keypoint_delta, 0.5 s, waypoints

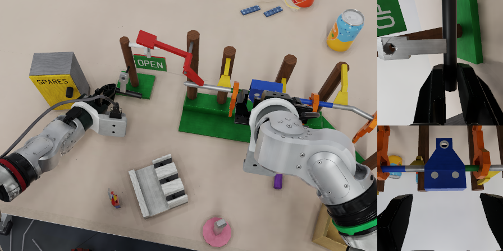R 125 443 278, 13 64 76, -98 -1 17, 69. L -169 612 407, 42 32 85, -21 94 -25, 12. Camera 662, 0 89 46, 100 0 0

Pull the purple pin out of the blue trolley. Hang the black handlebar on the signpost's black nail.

R500499501504501498495501500 L501500506503492502499514496
